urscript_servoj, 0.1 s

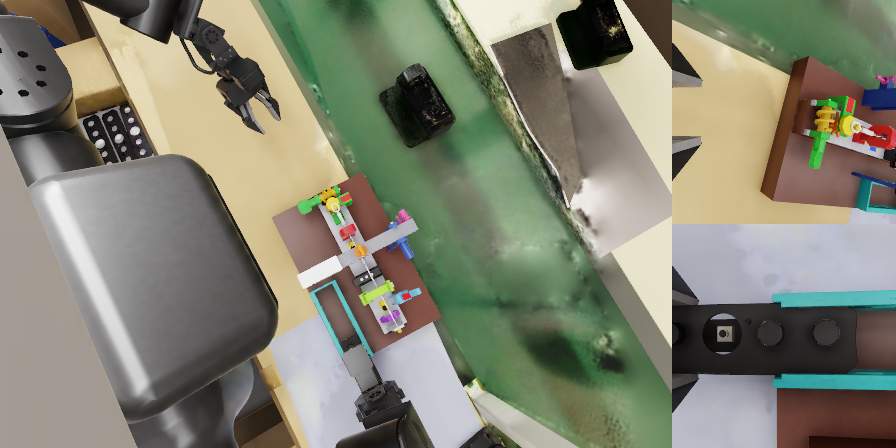R joints -30 -73 89 -138 -2 66 28, 168 -290 67, 0 -1 -100, 100 -2 0, 50. L joints -62 96 -113 -113 30 -7 -29, 239 334 151, 17 -59 -79, -96 -27 0, 38. Camera 192 -67 973, 8 16 -98, 88 -48 0
servoj([-0.5272, -1.2760, 1.5600, -2.4091, -0.0377, 1.1529, 0.4848]) # right
rq_move(135) # right
servoj([-1.0879, 1.6799, -1.9765, -1.9694, 0.5212, -0.1179, -0.5061]) # left
rq_move(164) # left

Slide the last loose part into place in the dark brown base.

servoj([-0.5264, -1.2525, 1.5570, -2.4155, -0.0422, 1.1817, 0.4812]) # right
rq_move(167) # right
